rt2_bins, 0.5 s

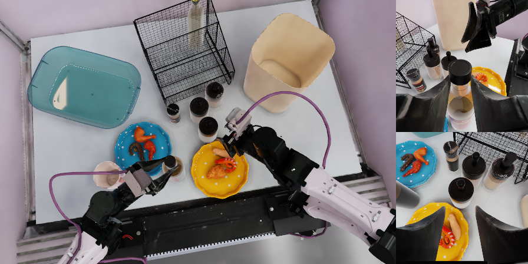R 242 -96 173, 69 59 -43, 65 -76 0, 49. L 171 73 219, 46 -89 8, -89 -46 -1, 31. Camera 25 17 1046, 26 -4 -97, -17 -99 -1

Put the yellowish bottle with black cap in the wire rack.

0 128 128 128 128 128 128 111 128 127 190 137 138 128 255
